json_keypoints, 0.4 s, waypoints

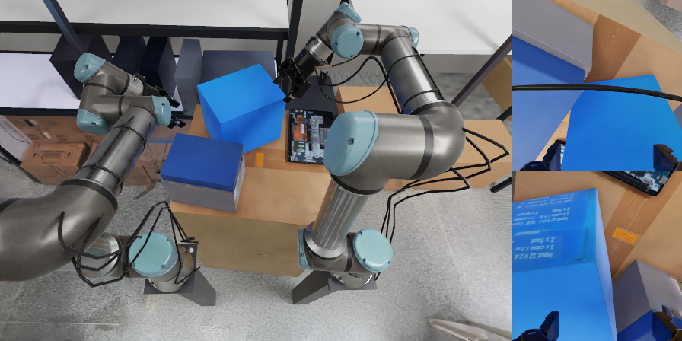R 528 -70 290, -19 58 -79, -95 -31 0, 88. L 449 269 262, 19 -58 -79, 95 31 0, 87. Camera -192 48 983, 50 -3 -86, -2 -100 3
{"right": {"points": [550.8, -139.7, 384.7, 579.4, -53.1, 290.0, 477.0, -85.9, 290.1]}, "left": {"points": [425.7, 338.8, 356.7, 499.9, 285.9, 261.9, 397.9, 252.5, 261.5]}}

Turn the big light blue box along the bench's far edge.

{"right": {"points": [697.9, -146.0, 360.5, 710.9, -55.6, 265.9, 615.8, -105.9, 266.0]}, "left": {"points": [471.0, 281.6, 361.8, 553.3, 241.8, 267.4, 458.6, 191.5, 266.9]}}
